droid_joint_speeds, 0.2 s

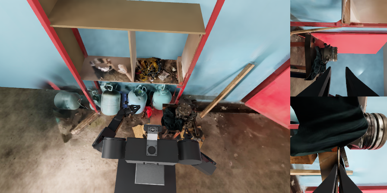R joints 6 34 46 -50 47 -63 10, 310 -346 1, 100 7 -1, 1 -1 100, 4. L joints 12 -25 -30 74 119 -15 -43, 441 107 144, 48 -88 0, 1 0 100, 24. Camera -143 40 1389, 49 1 -87, 6 -100 2

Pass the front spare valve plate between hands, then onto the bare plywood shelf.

[0.03, 0.03, 0.00, -0.06, 0.02, 0.01, 0.03, 1.00, 0.00, 0.00, 0.00, 0.00, 0.00, 0.00, 0.00, 0.75]
